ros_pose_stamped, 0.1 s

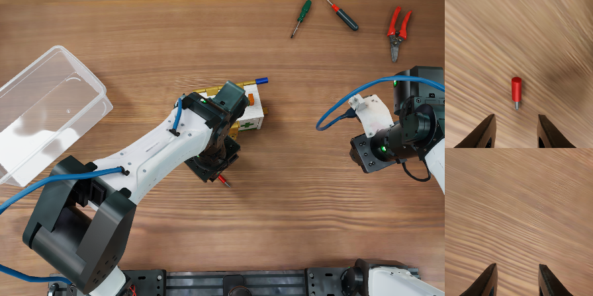R 254 -254 146, 16 7 -98, 37 -93 0, 30. L 246 34 61, -12 -12 -99, 69 -73 1, 29. Camera 62 27 786, 31 0 -95, -2 -100 0
right_pose: {position: {x: 0.2537, y: -0.2539, z: 0.1459}, orientation: {x: -0.978, y: -0.188, z: -0.086, w: 0.019}}
right_gripper: {position: 0.0296}
left_pose: {position: {x: 0.2461, y: 0.0339, z: 0.0607}, orientation: {x: 0.926, y: 0.367, z: -0.078, w: 0.034}}
left_gripper: {position: 0.0295}

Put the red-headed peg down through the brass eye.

right_pose: {position: {x: 0.2538, y: -0.2539, z: 0.1459}, orientation: {x: -0.978, y: -0.188, z: -0.086, w: 0.019}}
right_gripper: {position: 0.0301}
left_pose: {position: {x: 0.2436, y: 0.0324, z: 0.0549}, orientation: {x: 0.927, y: 0.364, z: -0.079, w: 0.034}}
left_gripper: {position: 0.0300}
